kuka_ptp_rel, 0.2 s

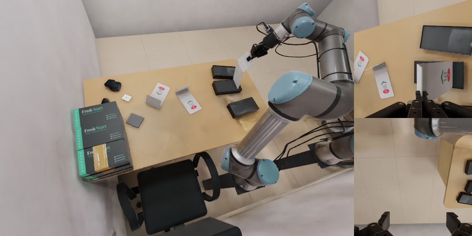R joints 1 -131 77 -37 -61 -88, 262 -358 578, 49 0 -87, 0 100 0, 88. L joints 55 -68 68 -76 -69 -215, 612 151 295, 2 42 -91, -4 -91 -42, 3. Camera 30 834 949, 39 -22 -89, -25 -96 12

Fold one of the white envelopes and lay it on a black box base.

L: PTP_REL {A1 -0.22, A2 0.15, A3 0.85, A4 -0.94, A5 -0.05, A6 -0.23}
L: GRIP(0.0)
